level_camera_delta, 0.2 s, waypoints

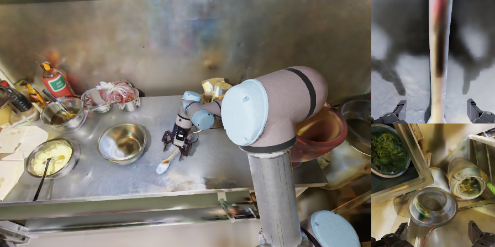R 988 379 292, 18 87 47, -95 3 31, 87. L -77 851 486, -32 84 -44, 81 -1 -59, 87. Camera 866, -1 78 63, 100 2 0

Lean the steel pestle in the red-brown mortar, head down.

L500499500500500501460
